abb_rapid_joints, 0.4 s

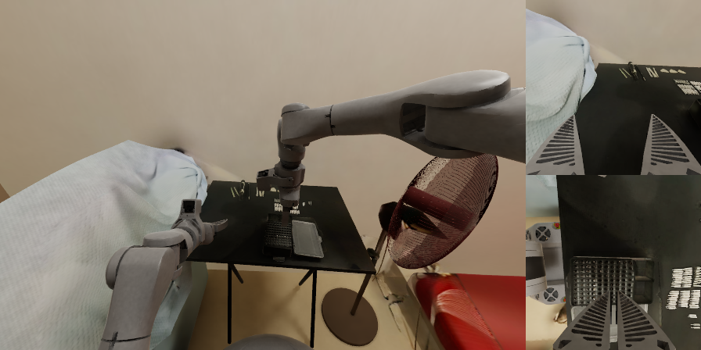R joints 26 -16 -110 -76 40 -59 52, 440 -51 86, 9 0 -100, 99 -10 9, 8. L joints 81 -1 2 -136 1 67 1, 441 216 83, 84 0 -54, 0 -100 0, 119. Base. Camera -116 26 598, 86 0 -50, 0 -100 0
T_ROB_R: MoveAbsJ [26.3,-15.6,-109.6,-75.9,40.1,-59.0,52.0], vmax, fine, tool0;
T_ROB_R: g_MoveTo 8.0;
T_ROB_L: MoveAbsJ [81.5,-1.2,1.9,-135.6,1.4,66.8,0.9], vmax, fine, tool0;
T_ROB_L: g_MoveTo 118.6;
Set_base [0.0,0.0,0.0];

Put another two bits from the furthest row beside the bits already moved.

T_ROB_R: MoveAbsJ [26.3,-14.0,-109.5,-74.7,40.3,-59.5,53.5], vmax, fine, tool0;
T_ROB_R: g_MoveTo 7.4;
Set_base [-0.1,0.0,0.0];
